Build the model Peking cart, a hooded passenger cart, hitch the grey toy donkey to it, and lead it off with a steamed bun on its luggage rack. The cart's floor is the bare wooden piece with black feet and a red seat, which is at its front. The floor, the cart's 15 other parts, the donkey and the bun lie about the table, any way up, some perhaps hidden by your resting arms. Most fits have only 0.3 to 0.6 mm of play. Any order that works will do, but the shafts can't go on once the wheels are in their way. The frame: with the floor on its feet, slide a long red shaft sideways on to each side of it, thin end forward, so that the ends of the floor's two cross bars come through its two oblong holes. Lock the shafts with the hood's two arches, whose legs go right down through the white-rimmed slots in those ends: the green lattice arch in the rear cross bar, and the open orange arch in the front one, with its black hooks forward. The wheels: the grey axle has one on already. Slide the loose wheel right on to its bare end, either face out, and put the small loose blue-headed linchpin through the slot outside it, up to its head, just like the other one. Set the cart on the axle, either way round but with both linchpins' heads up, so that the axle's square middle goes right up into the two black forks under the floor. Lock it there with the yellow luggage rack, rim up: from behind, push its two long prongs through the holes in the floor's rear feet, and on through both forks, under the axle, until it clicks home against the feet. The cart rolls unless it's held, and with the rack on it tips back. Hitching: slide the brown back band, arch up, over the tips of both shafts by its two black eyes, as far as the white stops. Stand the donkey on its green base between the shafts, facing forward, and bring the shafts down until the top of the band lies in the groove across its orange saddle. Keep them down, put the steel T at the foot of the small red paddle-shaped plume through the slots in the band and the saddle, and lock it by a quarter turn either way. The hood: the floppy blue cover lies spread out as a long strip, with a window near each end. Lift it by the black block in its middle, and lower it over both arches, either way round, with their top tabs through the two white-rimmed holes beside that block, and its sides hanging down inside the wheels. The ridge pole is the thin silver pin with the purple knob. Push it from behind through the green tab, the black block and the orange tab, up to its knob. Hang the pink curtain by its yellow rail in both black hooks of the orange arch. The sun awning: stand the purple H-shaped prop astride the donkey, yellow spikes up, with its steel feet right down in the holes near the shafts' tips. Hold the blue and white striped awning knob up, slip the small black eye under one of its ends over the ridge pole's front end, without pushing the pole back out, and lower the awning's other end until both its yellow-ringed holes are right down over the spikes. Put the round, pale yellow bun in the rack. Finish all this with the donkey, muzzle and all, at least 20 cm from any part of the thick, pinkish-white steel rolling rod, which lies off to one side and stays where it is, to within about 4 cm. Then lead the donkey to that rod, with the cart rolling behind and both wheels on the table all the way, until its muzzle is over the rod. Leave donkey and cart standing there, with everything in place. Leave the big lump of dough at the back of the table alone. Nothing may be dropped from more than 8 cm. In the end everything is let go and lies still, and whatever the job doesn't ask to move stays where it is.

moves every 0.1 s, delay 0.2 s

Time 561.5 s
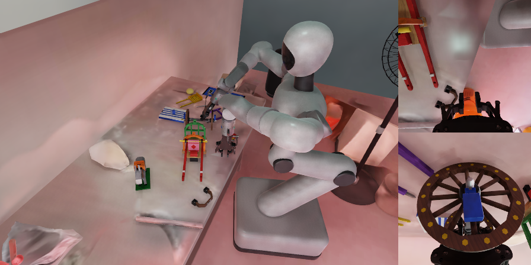C541 R510730555451587503493500400020e596650608 L536710456499600499599500488020e569614391

hold
hold
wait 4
R507487497503494498521 L492505504506500500535
R515474493506489495521 L484509508512499500535
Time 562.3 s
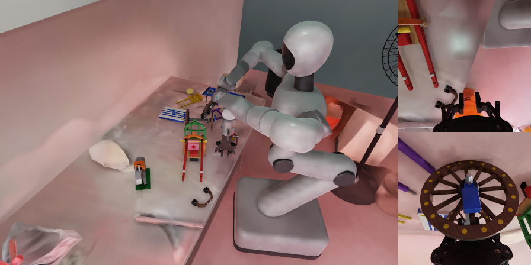C541 R510729555451587503493499400020e597649609 L536710456499600499599500488020e569615390

R510474494505491497514 L484508505511498499524
R511476493505490497500 L483509506512498499507e500527483
R518477492507486494500 L479512509516499499500e500533481
R519477491507484494500 L478514511519498498500
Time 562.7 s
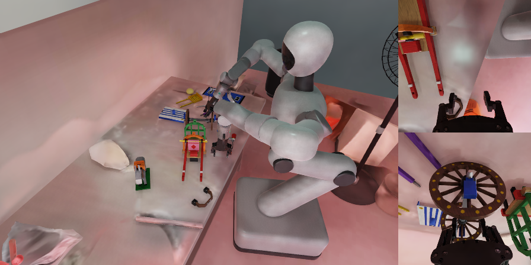C541 R517721552457590503508507401040e597646609 L529713459499599515599502488055e569621386

R518481490507484494500 L477513510518498498500
R518486490507485494500 L476513510518498498500
R518488490506484494500 L476513510518498498500
R520493491506484493500 L476514509518497498500
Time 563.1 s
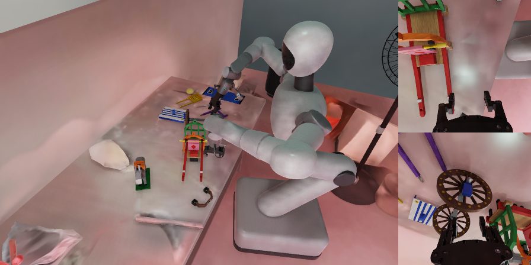C541 R525713548466594503532515406040e596641608 L521718464502591541599502490055e568632381

R520496491506484493500e495480494 L476514509518498498500e494528498
R520501490505483493500e495480494 L476514508517498498500e491529501
R520502492505483494500 L476514509517498498500
R521506492505484493500 L476514510518498498500
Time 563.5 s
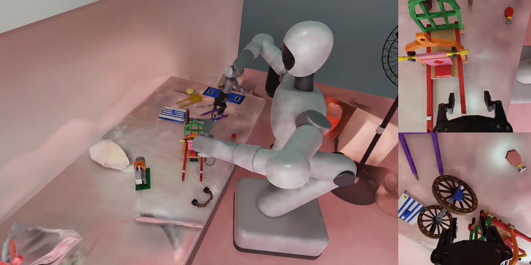C541 R533712544475597503555517418040e594636606 L511723469503577563600502493055e565642381

R521509491504484493500 L477515510518499498500
R521514491504483493500 L477516509517499497500
R521515494505483493500 L477516510517499497500
R522519493504483492500 L486511506509499499500
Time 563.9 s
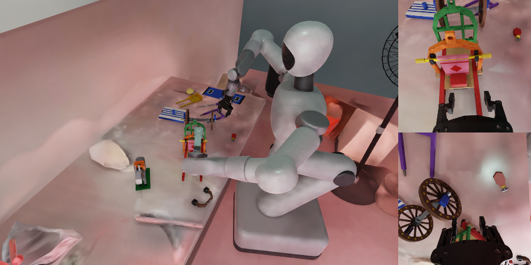C541 R542715540484599503575514435040e591630603 L502727473504558582600501494055e561652384

R522522493503484492500 L496507501
R523526493502484492500 L498499501
R522528493502486493500e485503490
R517523495501490494500e487497489
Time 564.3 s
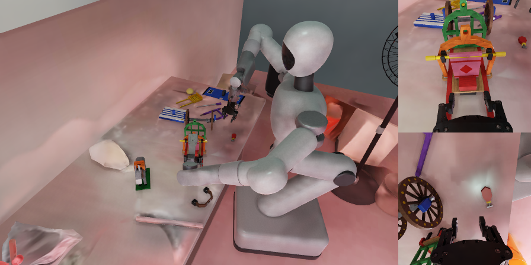C541 R550723537492600505589509455040e587624598 L498730475504551586600500495055e557658388

R512519496501492496500
R509516498501494497500
R509515498500495497500
R508513498500496497500e492489487
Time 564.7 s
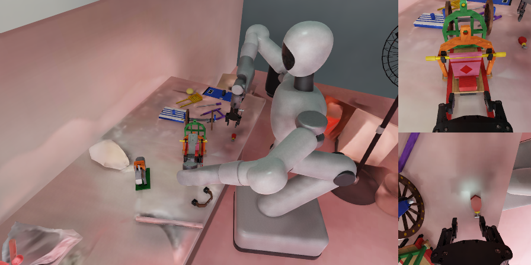C541 R555731535498600505594504467040e582624594 L498730475504551586600500495055e557658388

R507511498500497497500e492486485
R502507502502497499500
R502507501501498499500
R503507499500498499500
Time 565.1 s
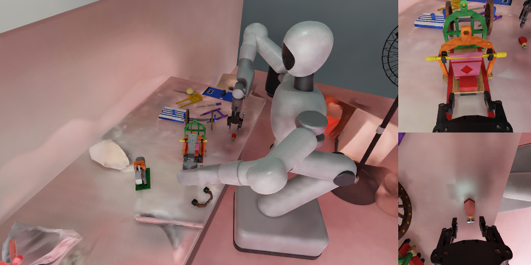C541 R557735534500600505596501472040e579622591 L498730475504551586600500495055e557658388

R504507499500498499500
R504507499500498498500
R503505500e496497494
R501503501e498496496
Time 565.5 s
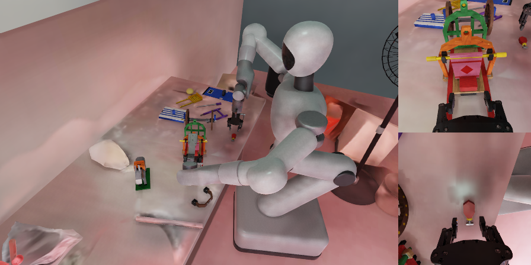C541 R558738533502600505597500475040e578622589 L498729475504551586600500495055e557658388

hold
hold
hold
R500510501
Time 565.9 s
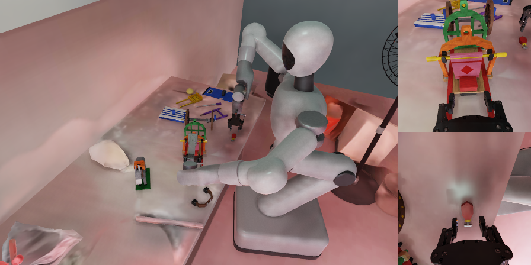C541 R559738533502600505597499475040e577622588 L498729475504551586600500495055e557658388

R500518501
R502515501
R502513501
R501513501
R502513501
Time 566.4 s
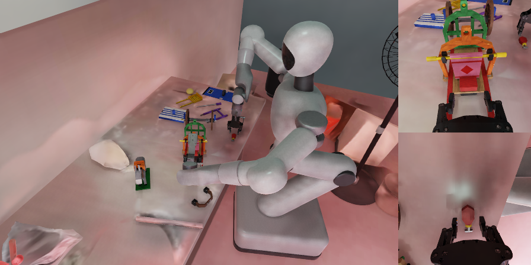C541 R558744533502600505597500475040e575625588 L498729475504551586600500495055e557658388

R501511501e497513503
R501507501e499512504
R501506499
R500506499
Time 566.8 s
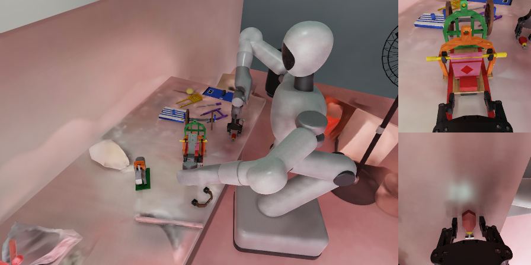C541 R559748534502600506597499475040e573628588 L498729475504551586600500495055e557658388

R500505500
R500505500
R501507501
R501506501
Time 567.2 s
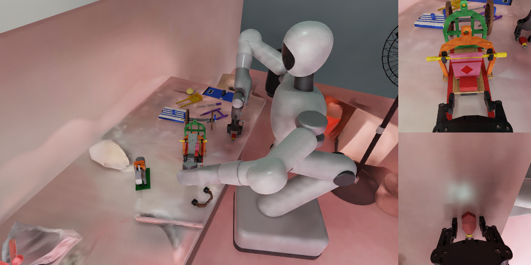C541 R559749534502600505597499475040e573630588 L498729475504551586600500495055e557658388

R501503500
Re501505503
R501501500500500500460e501505503
R500501500500500500460
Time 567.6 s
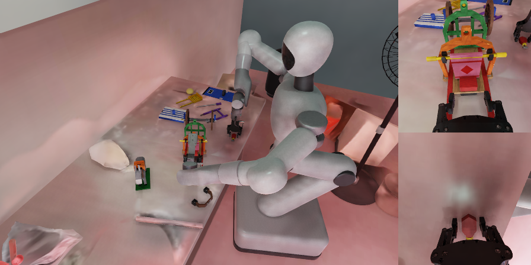C541 R559751534502600506597499475040e572631588 L498729475504551586600500495055e557658388

R500500500500500500472
R500500500500500500476
R501500500500500500476
R501500500500500500476
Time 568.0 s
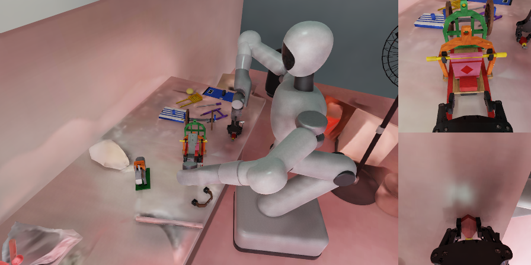C541 R559751534502600506597499475025e574631589 L498729475504551586600500495055e557658388

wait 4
R495478502500505500490
R489456506500511500490
R478450507499515502490
R477455508500518502490
R478462508500520502490e516474500
R478467507500519502490e513472495
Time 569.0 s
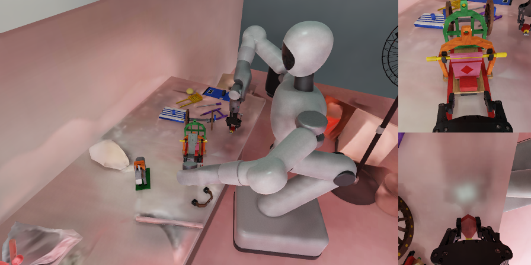C541 R555734537505600505589498455025e580624592 L498729475504551586600500495055e557658388

R480472509501519502490
R482474508501519502490
R484477506501519502490
R485479506501519501490
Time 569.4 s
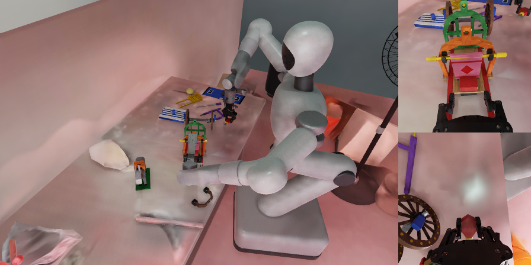C541 R549722539506600503573498432025e585614590 L498729475504551586600500495055e557658388

R486481506501519501490
R486483505501519502490e506488494
R488485505501519502490e505492497
R490487502500519501490
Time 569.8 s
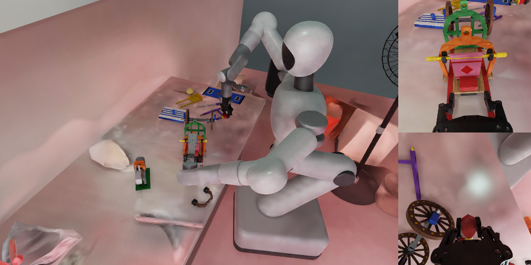C541 R544715541506600503552499414025e588606585 L498729475504551586600500495055e557658388

R490488503501520501490
R490489503501520501490e502494495
R491491503501519501490e501501502
R493494499500519500490
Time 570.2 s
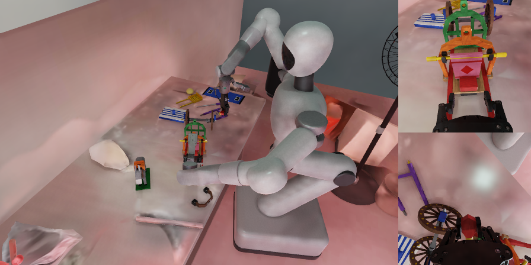C541 R541710541506600501525499403025e589602582 L498729475504551586600500495055e557658388

R494496499501519500490
R493497501501519501490e500503504
R495499500501519501490e500509511
R497500496499519500490
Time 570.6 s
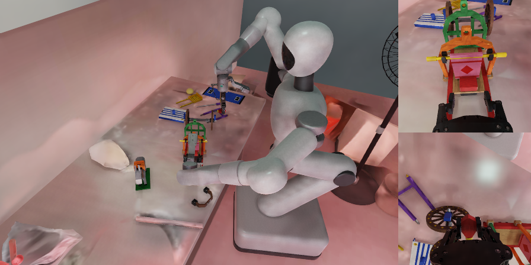C541 R539708541506600500497500400025e590601582 L498729475504551586600500495055e557658388

R498502495499519500490
R498504498501519500490e497511510
R500506498501519500490e496517515
R502508492499519500490
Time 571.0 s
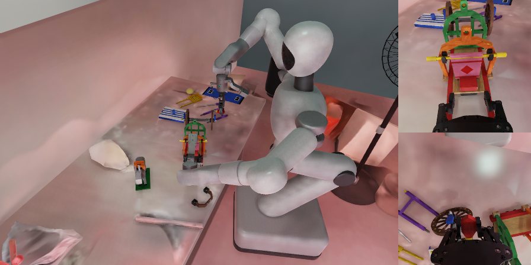C541 R538709540505600499469500405025e589604584 L498729475504551586600500495055e557658388

R502509493500519500490
R502510494500519500490e495517511
R504513494500519500490e493523515
R505515491499519499490
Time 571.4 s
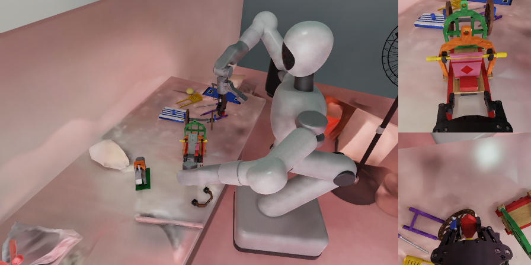C541 R538712537504600497443500418025e588608587 L498729475504551586600500495055e557658388

R506517491499518499490
R505518491500518500490e492517506
R507520491501519499490e490522508
R509522489499519499490
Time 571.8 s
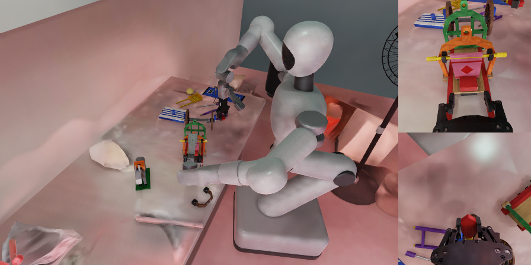C541 R540718534503600495423499436025e585614590 L498729475504551586600500495055e557658388

R510525488499518500490
R510527488500519500490
R512529487500517499490e486528502
R512529488500515499490e487532504
